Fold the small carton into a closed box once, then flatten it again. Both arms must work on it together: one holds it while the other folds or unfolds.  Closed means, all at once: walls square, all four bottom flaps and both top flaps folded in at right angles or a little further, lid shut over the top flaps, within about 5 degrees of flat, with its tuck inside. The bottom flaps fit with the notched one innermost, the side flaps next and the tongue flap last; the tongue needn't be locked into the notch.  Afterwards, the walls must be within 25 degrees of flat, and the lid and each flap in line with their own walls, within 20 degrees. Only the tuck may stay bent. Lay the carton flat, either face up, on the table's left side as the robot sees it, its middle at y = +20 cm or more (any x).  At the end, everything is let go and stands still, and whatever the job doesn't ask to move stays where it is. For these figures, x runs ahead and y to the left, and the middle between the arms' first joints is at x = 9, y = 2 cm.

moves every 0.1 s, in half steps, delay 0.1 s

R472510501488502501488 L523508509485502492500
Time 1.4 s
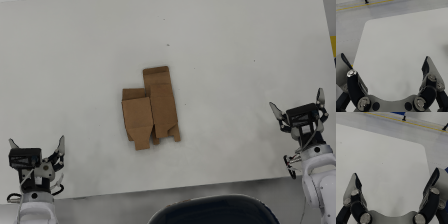C576 R584783334479517596595482524116e615753199 L425782306493520598599512505116e439752170

R445518503478502501488 L544514518472504484500
R425512505477500505480 L560504524470508482500
R427512507477502505486 L560504524470508480500
R427514507475502503480 L559504526470506480500
R427512507475502503487 L557504525470506482500
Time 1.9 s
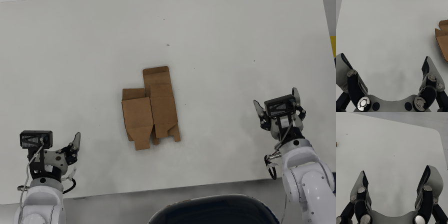C576 R569790334481540590596489525088e609756204 L438788310502549587600496500116e439754178

R426510509477502503481 L559504527470508482500
R424512509477500505487 L557504527470506480500
R427514507475500505480 L557506527468506480495
R429514507475502503486 L557508525468506482495
R426512509475502503480 L555506527468506482495
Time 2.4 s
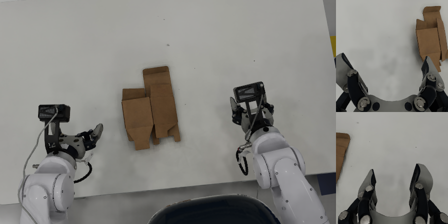C576 R552795334482559578597498524059e598760214 L452791316517571568598478498113e440757195

R426514509475502503486 L557508527468506480500
R428514509475502503481 L555508527470506482500
R427516507475502503487 L555510525468506482500
R426514509475502503480 L557510525466506482500
R427516507475502503486 L555510525468506482500e499470589
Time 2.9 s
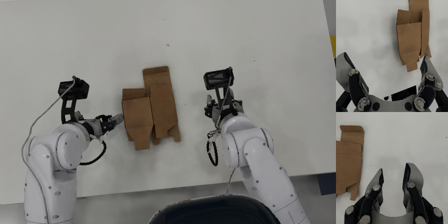C576 R534800335482576562597506522031e585761227 L466794321534584542592462503111e443755215

R457506509486500502492 L534504516481504488500e484476550
R463506507488500502487 L521508513483504492500
R459512503484502502488 L527510511479504491500
R455508504486502502492 L534506514479504489500
R473502505492500501500 L521502511489502493500e488476533
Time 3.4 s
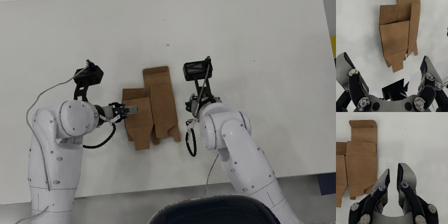C576 R522803336481584551598511519012e576759236 L475796324545586525588452508111e444749229

R479504503492500499487 L515504508491502495500e481476526
R478506501492502501488 L509508505488502499500
R477504503494500501500 L513504506490502497500
R482504502494500501500 L515502506493502495500
R484502502494500501500 L514502504493502495500e489478521
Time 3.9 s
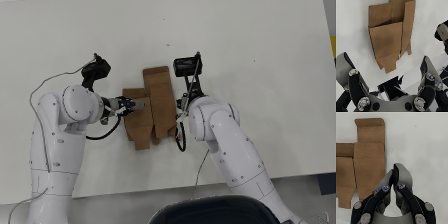C576 R518804336481587545598512518000e571757240 L479797326549586517585449511111e443744237

R484502502494500501500 L514502504493502495500e485476522
R486502502494502501500 L501506504494502501500
R486502502 L505506505492500499500
R492502503 L508502503
R496500501 L504498502e491490507
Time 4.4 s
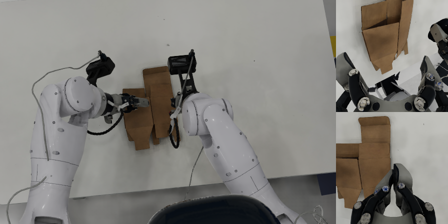C576 R514805336481589542598513517000e568756243 L482798327552585512584447513111e442741241

Re507498509 Le488492502
Re507498509 L494502501
R504498502
hold
hold
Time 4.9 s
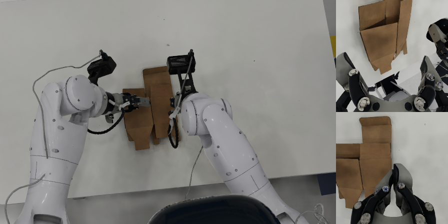C576 R514805336480589542598514517000e569756243 L482798327552585511584447513111e442740242

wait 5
R494520497 L506516501
R493536495 L512528499
R492542487 L517532496
R491534489 L515528496
R493522491 L508520497e495494505
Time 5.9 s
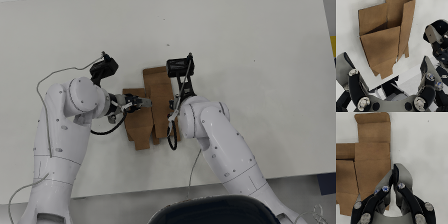C576 R513811335481588543598513516000e568756243 L483803327551585512584447513111e443740242

R495518493 L508516497e493492505
R495518495 L498516500
R495518495 L502516498
R496518498e503498508 L506514499
R496518498e505498509 L508514499
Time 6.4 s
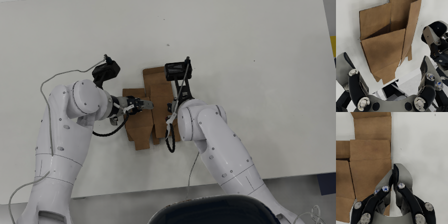C576 R512815334480589542598514516000e568756242 L484807327551585512584447514111e443739243

R500514500 L506516499
R498508500 L506510501
L506502501
L504498500
L504498500
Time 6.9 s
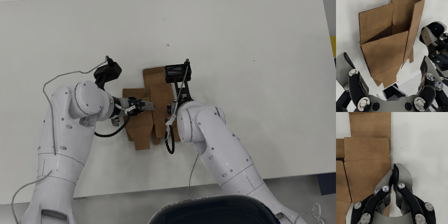C576 R512818334481589542598514517000e568756243 L485809327552585511584447514111e444739243

L504500499
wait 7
R498502500
R496506500498500500500
R498508500
R500506502
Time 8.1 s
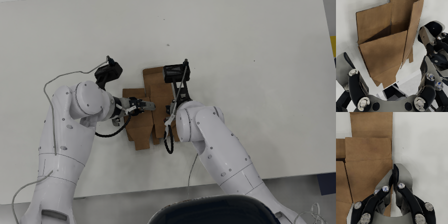C576 R511818334481589541598514517000e568755243 L485809327552585511584447513111e444739243

R502506500
R502508500
R502508500
R502508498
R500508500
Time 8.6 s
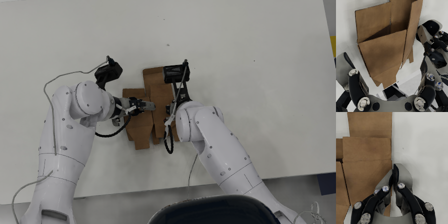C576 R511820335481589541598514517000e568755243 L485809327552585511584447513111e444739243

R500510500
R500500500
R500500500500500500500
hold
hold
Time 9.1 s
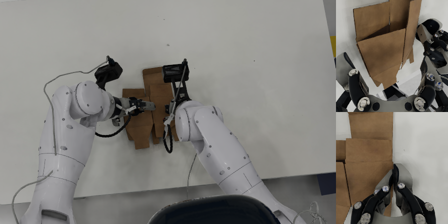C576 R511820335480588542598514517000e567755244 L485809327552585511584447513111e445739243

hold
hold
L508502503
L514504504
L516504504
L515504506
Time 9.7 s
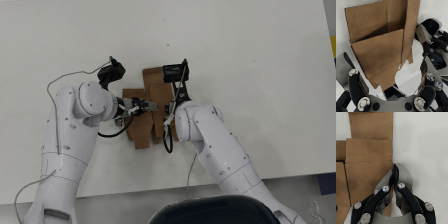C576 R511820335480589542598514517000e568755243 L488810327552585511584447513111e446739244

R500502500499500508500 L515492506501500504500
R500502500498500516500 L515480506499502508500
R502502498495500526500 L519476506501502508500
R502502496492500533500 L519478506501502508500
R503502492490500531500 L516484500499502508494e495490509
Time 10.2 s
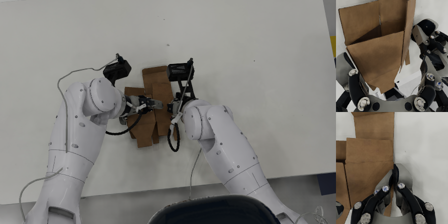C576 R510819335464585539593531517000e570756242 L491807328546588510587453514111e447739245

R501502488489498527500 L513488496499500510494e491490507
R498502482489498525500 L507494491498500516493
R500502480489498525500 L506498487498502518500
R499504476489496525500 L506496485496502520500
R501506474487496525500 L508496483496502520500
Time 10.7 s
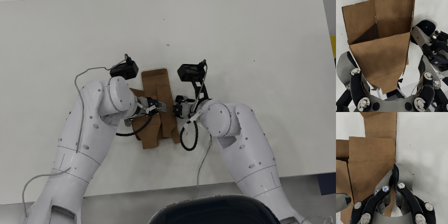C576 R509818332444577531582554516000e573758240 L492806325533594507593467516103e447737247

R501506472487496523500 L508498483495502522500
R501506472489496523500 L506500481495500524500
R499506472489496523500 L508498481495500522495e500478518
R501508474489496521500 L510498483496502520495e500476520
R500508480492496513500 L499500492498502516500
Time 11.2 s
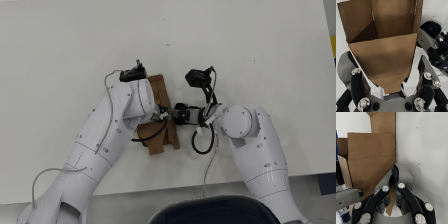C576 R508818325427565522568572513000e575758238 L494806319514599502598486517100e449735249

R500506486495498507500 L501500492499502512500
R498502486497498508500 L503500490498500514500
R499502488497498508500 L505500493499500512500
R500504486 L509500493499502510500e508480517
R498504486 L507500493497500512500e510478519
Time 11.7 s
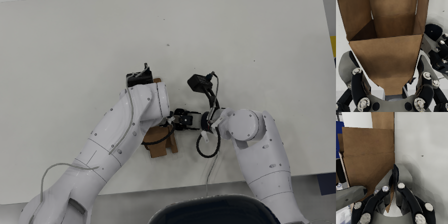C576 R508819322423560519563577512000e575759237 L496807317504600500598496517099e451732252

R497502490 L500498500499500510500
R499502494
R499502496
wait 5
L498498504500496500500
L497496510500492500500
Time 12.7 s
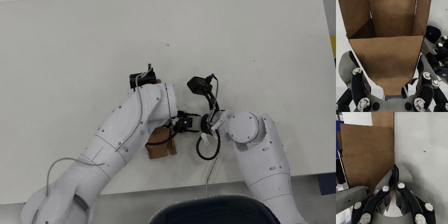C576 R507819321423560519563577512000e575759236 L495807317499600499598501518099e452730254

L496494514500490498500
L499494512500492498500
L505496507
L514496504e503486508
L510498503502500500460e501488508
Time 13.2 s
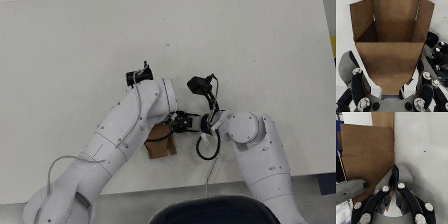C576 R507819321423560519563577512000e575759236 L497806318501600499597499523099e453729255

L498500504502502502460
L498500502500502500460
L498500502500500500460
L500500500500500500460
hold
